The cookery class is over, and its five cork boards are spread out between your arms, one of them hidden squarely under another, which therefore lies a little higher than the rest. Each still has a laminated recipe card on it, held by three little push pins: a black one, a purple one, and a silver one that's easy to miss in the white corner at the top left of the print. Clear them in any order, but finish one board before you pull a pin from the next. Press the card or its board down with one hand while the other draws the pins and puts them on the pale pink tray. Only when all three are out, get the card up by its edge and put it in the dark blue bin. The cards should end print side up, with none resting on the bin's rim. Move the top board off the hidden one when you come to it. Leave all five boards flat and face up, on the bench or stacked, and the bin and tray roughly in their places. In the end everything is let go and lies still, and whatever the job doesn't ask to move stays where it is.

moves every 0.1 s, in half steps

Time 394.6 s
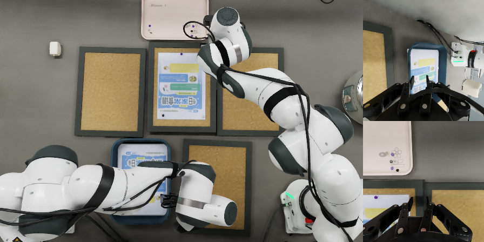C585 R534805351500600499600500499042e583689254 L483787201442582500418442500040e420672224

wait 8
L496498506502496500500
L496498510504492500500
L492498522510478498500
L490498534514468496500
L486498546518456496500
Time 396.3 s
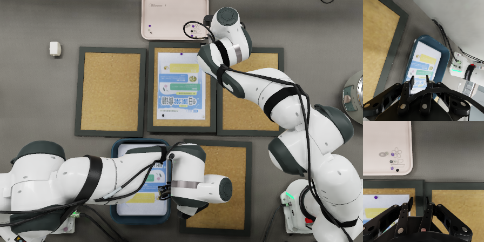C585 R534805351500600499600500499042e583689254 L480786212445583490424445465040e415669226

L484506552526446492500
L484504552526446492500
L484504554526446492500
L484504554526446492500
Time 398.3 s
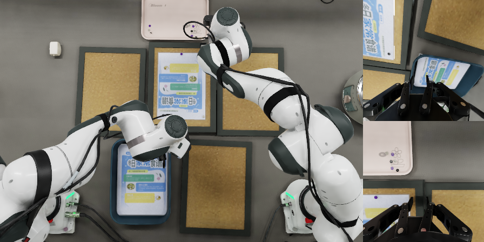C585 R534805351500600499600500499042e583689254 L471786251476596485526492404040e396655221

L486504552524444492500
L486504552522444492500
L486504552522444492500
L486504550522444492500
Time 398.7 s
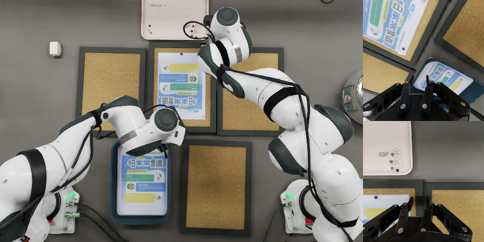C585 R534805351500600499600500499042e583689254 L470786258481597488548499413040e394654220

L486506550522444492500
L486508550520444492500
L484510550520444494500
L484512550520444494500
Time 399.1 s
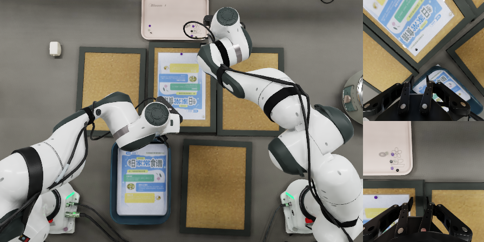C585 R534805351500600499600500499042e583689254 L468787266487599492573505432040e392653220

L486514550520446494500
L486518550518446492500
L486520550518446492500
L486528546516446492500
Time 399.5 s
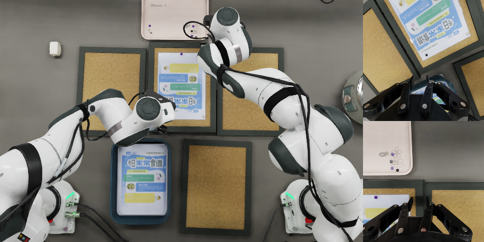C585 R534805351500600499600500499042e583689254 L466790273492600496589505456040e392653221

L488536544512444492500
L492546540510446492500
L496554538508448492500
L500548528506460492500
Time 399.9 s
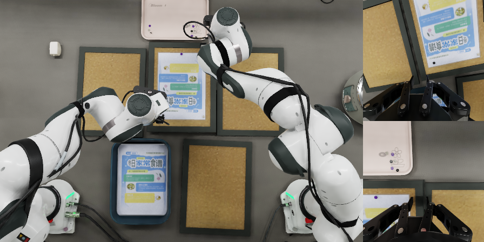C585 R534805351500600499600500499042e583689254 L464794278496600498598504481040e392654223

L504550520504468494500
L506548516504474494500
L508544514502478494500
L508540512502480496500
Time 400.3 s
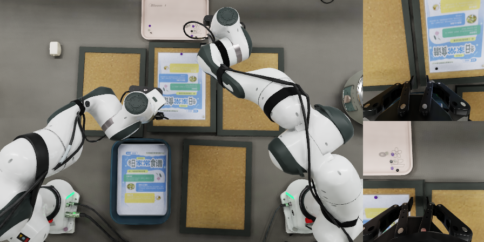C585 R534805351500600499600500499042e583689254 L463798281498600499600502493040e393656225

L508532508502486496500
L508530506502490498500
L510530504504492498500
L510532504504494498500
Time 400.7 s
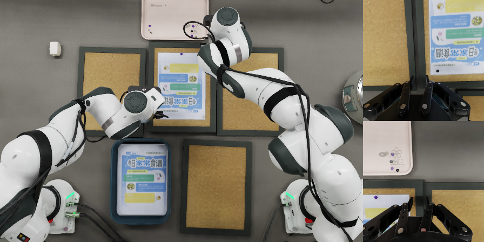C585 R534805351500600499600500499042e583689254 L463801281499600499600501497040e394657227

L508534504504494498500
L508532504
L506526504
L506522504
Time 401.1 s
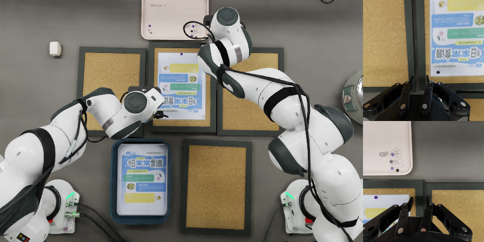C585 R534805351500600499600500499042e583689254 L463803281499600499600501498040e395657228

L508518504
L508516502
L508514502
L506514502
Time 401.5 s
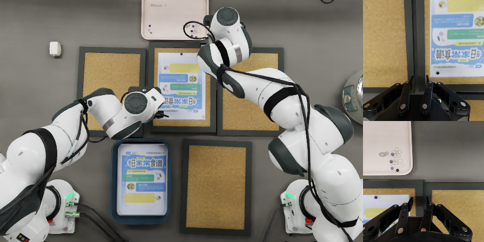C585 R534805351500600499600500499042e583689254 L464804281500600499600500499040e396658228

L504512502
L500506502
L498502504
L498498504
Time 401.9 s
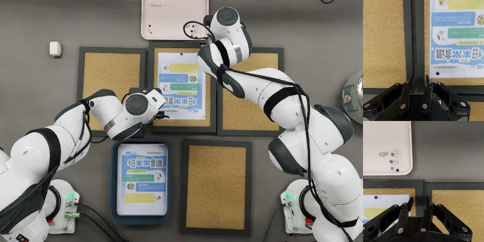C585 R534805351500600499600500499042e583689254 L464806281500600500600500500040e397659229

L498496504
L500496504
L500496502
L500496502
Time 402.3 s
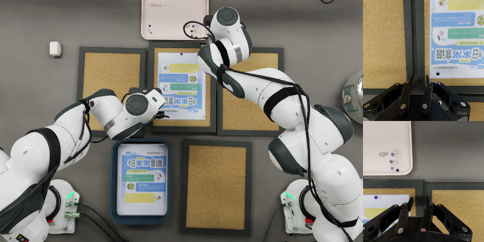C585 R534805351500600499600500499042e583689254 L464806282500600500600500499040e397659229

L500496502
L500496502
L500496502
L500496502
R500502500 L500498502
L500500500
R500504500
R498506500 L500504500
R498506500 L500504500
R498508502 L500506500
R498510502 L502510500
R496514502 L502512498
R496516502 L502516498
R496518502502500500500 L502518498
R494518504 L502520498
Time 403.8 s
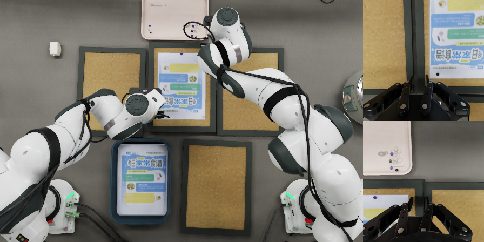C585 R534806351500600499600500499042e583689254 L464805282500600501600500499040e397659229

R494518504 L502522498
R494518506 L502524498
R492518506 L502524498
R492518506 L502522498
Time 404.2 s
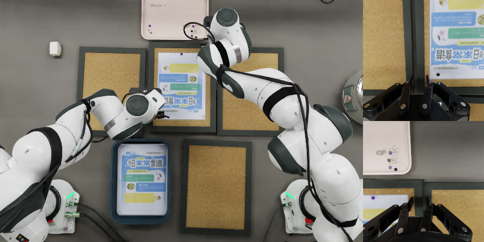C585 R535807351501600499600499499042e583690254 L464807282500600501600500499040e398659229

R492518508 L502520498
R490516508 L502520500
R490516508 L504518500
R490516508 L504518500
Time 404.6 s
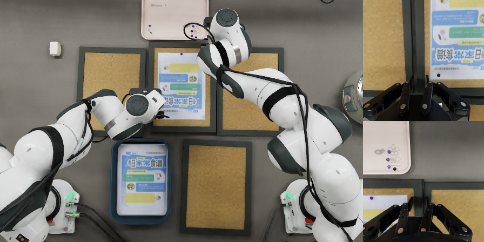C585 R535808350501600498600499499042e583690254 L464808282500600500600500499040e398660230

R490516510 L504514500
R490514510 L504512500
R488514510 L504510500
R488512510 L504508500
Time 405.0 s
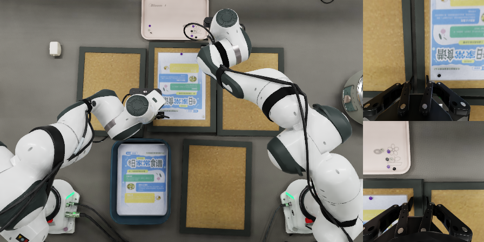C585 R535808350501600499600499499042e583690254 L464809282500600500600500499040e399660230

R488512510 L504508500
R490510508504500502495 L504506500
R492506506502500500495 L504504500
R496502504500500500490 L504502500498500500492
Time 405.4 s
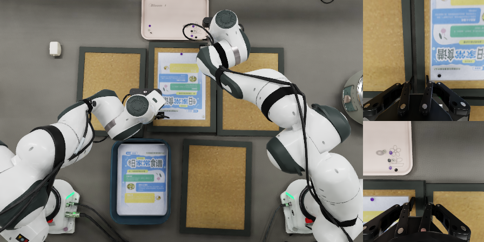C585 R534809351500600500600500499037e583691254 L464809281500600500600500499040e399660230

R500502502500500500495 L504502500498500500492
R502502502500500498495 L504500500498500500492
R504504500
R504502500
R504502500
R504502500
R504502500
R504502500
R504502500
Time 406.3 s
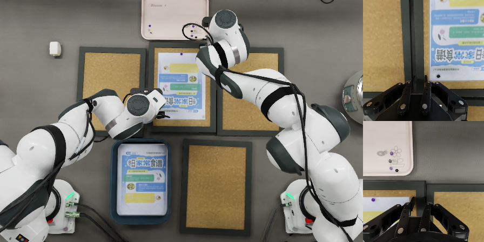C585 R533809351500600500600500499032e583691254 L465809282500600500600500499032e399660231

R504502500500500498495 L498502498498500500495
R504502500500500498495 L498502496498500500495
R504502500500500498495 L498502496498500500495
R504504498 L498502496
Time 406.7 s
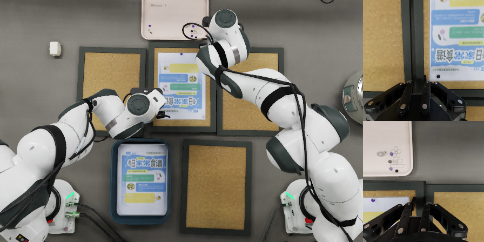C585 R533809352500600500600500499028e583692255 L465809282500600500600500500027e399660231

R502504498 L498502496
R502504498 L498502496
R504504498
R504502498
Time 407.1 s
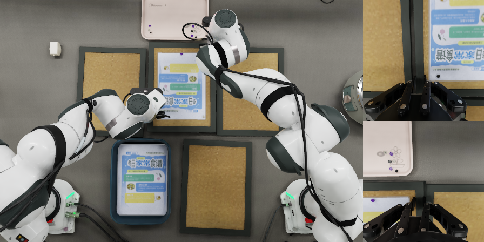C585 R533809352500600500600500499028e583692255 L465809282500600500600500500027e399660231

R502502498
R502502498
R504502498500500500473 L498502498500500500473
R504504498500500500473 L498502498500500500473
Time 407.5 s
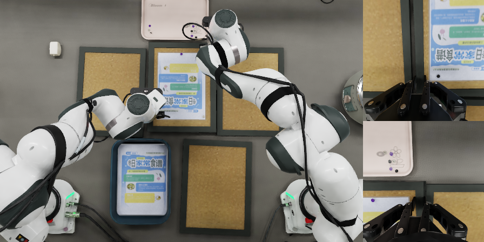C585 R533809352500600500600500499026e583692255 L465809282500600500600500500026e399660231

R502502498500500500474 L498502498500500500473
R502504496500500500475 L498502498500500500474
R502504496500500500475 L498502498500500500474
R502504496500500500475 L498502498500500500474
R502504496
R502504496
R502504496
R502504496
R502504496
R502504496
R502504496
R502504496
R502504496
R502504496
R502504496
R502504496
R502504496
R502504496
R502504496
R502504496
R502504496
R502496496 L498492498
R502488496 L498484498
R502476496 L498472498
R502464496 L498460498
R504442496 L502436498
R508420496 L504414498
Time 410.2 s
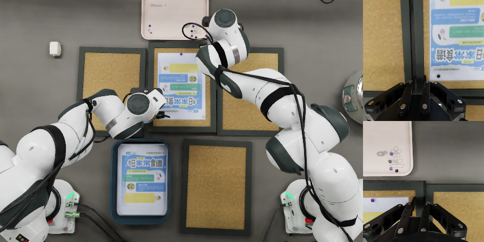C585 R533808351501600500600499499026e583691254 L465808281500600499600500500026e399660230

R534412496 L530408498
R562408498 L558406502
R590420496 L584420502
R608436495 L604436499
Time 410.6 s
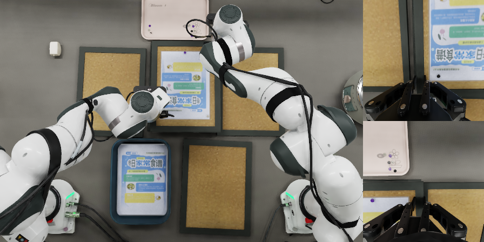C585 R537803351502600499600498499026e584687253 L469802281500600498600500499026e398659228

R594450493 L592452494
R596460497504498504490 L596464497
R598462501506498504490 L598472499
R580462504508498504490 L582474502
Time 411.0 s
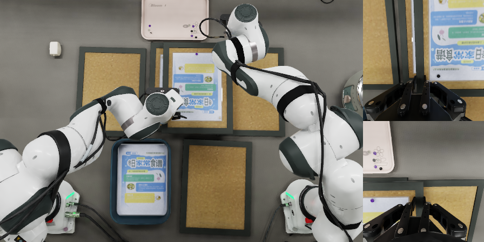C585 R552802349503600496600497499026e589681252 L483800280501600499600499499026e403662229

R588460504508498504490 L588472504
R594458505510498506490 L594470505
R578456504510498506490 L580468504
R586454504510498506490 L588468504
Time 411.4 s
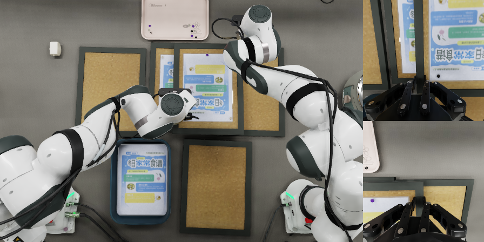C585 R563802349503600496600497499026e593678251 L494800279501600498600499499026e409666231

R592454506510498506490 L592468504
R576454508510498506490 L578468506
R582454508510498506490 L586468508
R588454508512498506490 L590468508504500504490
